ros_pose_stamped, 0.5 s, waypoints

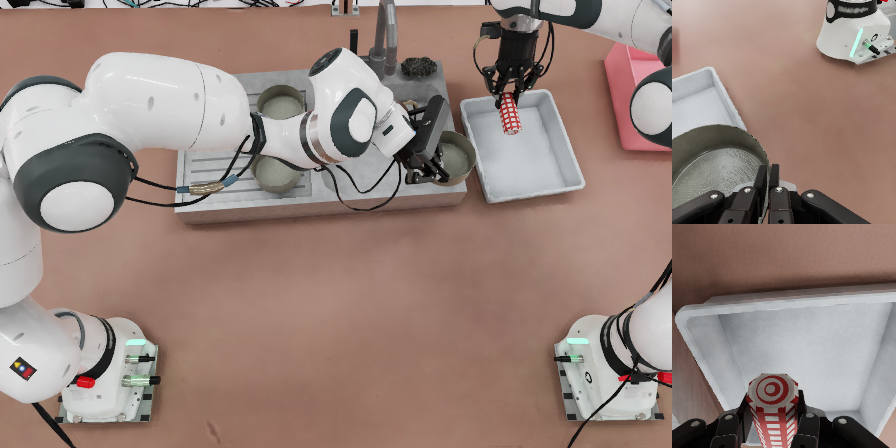R 575 -377 112, -50 -5 -87, 10 -100 0, 38. L 330 -180 201, -24 -67 -70, -93 38 -5, 7. Camera -99 33 1037, 36 1 -93, 0 -100 -1
right_pose: {position: {x: 0.5753, y: -0.3772, z: 0.1124}, orientation: {x: 0.965, y: 0.048, z: -0.259, w: 0.014}}
right_gripper: {position: 0.0384}
left_pose: {position: {x: 0.3303, y: -0.1797, z: 0.2013}, orientation: {x: 0.508, y: -0.770, z: 0.232, w: 0.307}}
left_gripper: {position: 0.0072}

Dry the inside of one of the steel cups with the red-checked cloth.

right_pose: {position: {x: 0.5806, y: -0.3637, z: 0.0509}, orientation: {x: 0.966, y: 0.056, z: -0.253, w: 0.017}}
right_gripper: {position: 0.0002}
left_pose: {position: {x: 0.3371, y: -0.1863, z: 0.1798}, orientation: {x: 0.508, y: -0.773, z: 0.234, w: 0.300}}
left_gripper: {position: 0.0000}
